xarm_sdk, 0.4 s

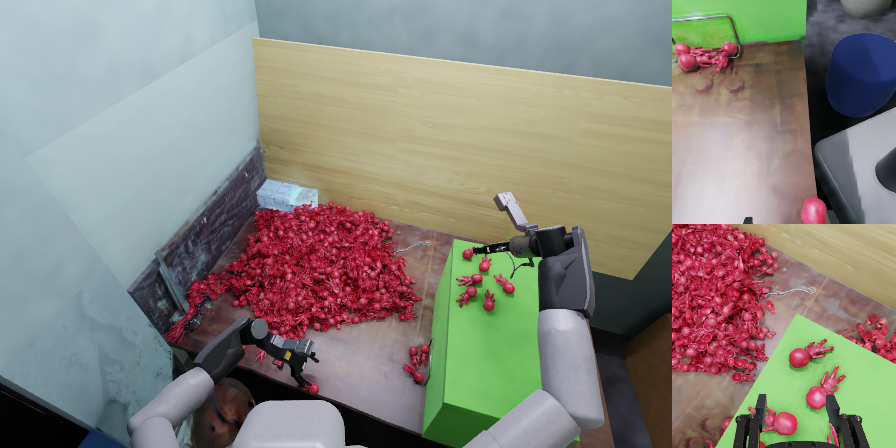R 584 -518 464, 60 12 -79, 18 -98 0, 56. L 400 19 81, -19 -63 -75, -93 35 -6, 70. Camera -57 -41 1235, 70 -3 -71, -5 -100 0
right.set_servo_cartesian([584.1, -517.6, 463.9, -179.7, -38.0, 10.3])
right.set_gripper_position(675)
left.set_servo_cartesian([399.9, 18.8, 81.2, -175.2, -41.1, -114.0])
left.set_gripper_position(850)

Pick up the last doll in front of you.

right.set_servo_cartesian([584.1, -517.9, 463.9, -179.7, -38.0, 10.3])
left.set_servo_cartesian([398.9, 71.1, 58.9, -180.0, -35.3, -116.0])
